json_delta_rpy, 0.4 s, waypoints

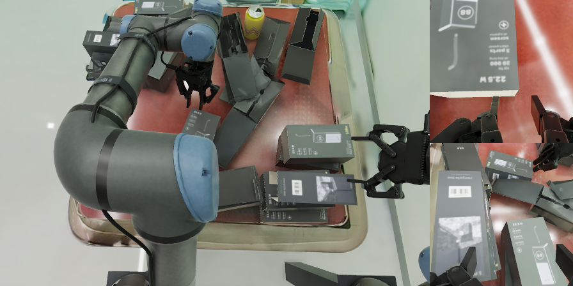R 348 -194 275, 25 61 -75, 97 -14 21, 87. L 584 177 52, -48 15 -87, 31 95 -1, 36. Camera 185 105 867, 32 1 -95, 1 -100 0

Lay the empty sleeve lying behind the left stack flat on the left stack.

{"right": {"position": {"x": 119.7, "y": 21.7, "z": 0.0}, "rotation": {"roll": -0.4, "pitch": 2.2, "yaw": -11.3}}, "left": {"position": {"x": -18.1, "y": 7.7, "z": -24.0}, "grip": 0.42}}
